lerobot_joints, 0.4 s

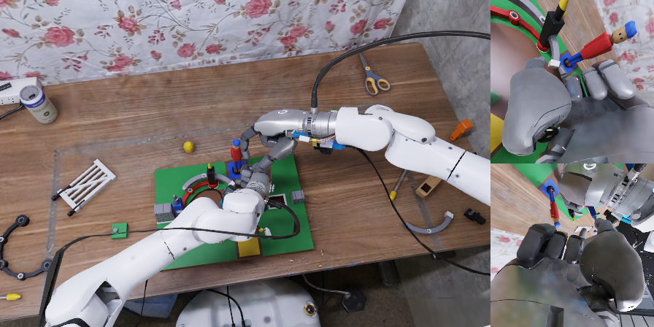R joints 10 -69 -79 -109 14 13 18, 509 -47 251, -27 41 -87, -91 -41 8, 23, tips -67 -148 224, -63 -180 226, -24 -140 128, -9 -151 127, 10 -155 115. L joints 12 27 71 -104 93 -32 -50, 532 0 76, 59 64 -50, 61 -76 -25, 30, tips -68 153 208, -66 192 208, -31 151 116, -11 156 108, 6 158 101. Camera 112 38 1037, 45 -8 -89, -17 -98 0
{"right_j1.pos": 10.4, "right_j2.pos": -68.7, "right_j3.pos": -79.2, "right_j4.pos": -108.8, "right_j5.pos": 14.1, "right_j6.pos": 13.4, "right_j7.pos": 18.1, "right_grip.pos": 24, "right_thumb_x.pos": -66.8, "right_thumb_y.pos": -147.9, "right_thumb_z.pos": 224.2, "right_index_x.pos": -63.0, "right_index_y.pos": -179.9, "right_index_z.pos": 226.2, "right_middle_x.pos": -23.8, "right_middle_y.pos": -140.1, "right_middle_z.pos": 127.6, "right_ring_x.pos": -8.9, "right_ring_y.pos": -151.2, "right_ring_z.pos": 126.9, "right_little_x.pos": 10.0, "right_little_y.pos": -154.8, "right_little_z.pos": 115.2, "left_j1.pos": 11.7, "left_j2.pos": 27.4, "left_j3.pos": 71.4, "left_j4.pos": -104.2, "left_j5.pos": 92.7, "left_j6.pos": -31.5, "left_j7.pos": -49.6, "left_grip.pos": 32, "left_thumb_x.pos": -67.6, "left_thumb_y.pos": 152.8, "left_thumb_z.pos": 208.0, "left_index_x.pos": -66.2, "left_index_y.pos": 191.6, "left_index_z.pos": 208.5, "left_middle_x.pos": -30.5, "left_middle_y.pos": 151.2, "left_middle_z.pos": 115.5, "left_ring_x.pos": -10.7, "left_ring_y.pos": 155.9, "left_ring_z.pos": 108.2, "left_little_x.pos": 5.9, "left_little_y.pos": 158.2, "left_little_z.pos": 101.2}

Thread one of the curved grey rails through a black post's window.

{"right_j1.pos": 10.4, "right_j2.pos": -68.7, "right_j3.pos": -79.2, "right_j4.pos": -108.8, "right_j5.pos": 14.1, "right_j6.pos": 13.4, "right_j7.pos": 18.1, "right_grip.pos": 28, "right_thumb_x.pos": -66.6, "right_thumb_y.pos": -148.4, "right_thumb_z.pos": 224.1, "right_index_x.pos": -62.7, "right_index_y.pos": -179.1, "right_index_z.pos": 226.0, "right_middle_x.pos": -23.8, "right_middle_y.pos": -140.1, "right_middle_z.pos": 127.6, "right_ring_x.pos": -8.9, "right_ring_y.pos": -151.2, "right_ring_z.pos": 126.9, "right_little_x.pos": 10.0, "right_little_y.pos": -154.8, "right_little_z.pos": 115.2, "left_j1.pos": 11.7, "left_j2.pos": 26.8, "left_j3.pos": 71.4, "left_j4.pos": -104.9, "left_j5.pos": 92.2, "left_j6.pos": -31.6, "left_j7.pos": -51.0, "left_grip.pos": 34, "left_thumb_x.pos": -67.3, "left_thumb_y.pos": 153.4, "left_thumb_z.pos": 207.8, "left_index_x.pos": -66.0, "left_index_y.pos": 191.0, "left_index_z.pos": 208.3, "left_middle_x.pos": -30.5, "left_middle_y.pos": 151.2, "left_middle_z.pos": 115.5, "left_ring_x.pos": -10.8, "left_ring_y.pos": 155.9, "left_ring_z.pos": 108.1, "left_little_x.pos": 5.9, "left_little_y.pos": 158.3, "left_little_z.pos": 101.1}
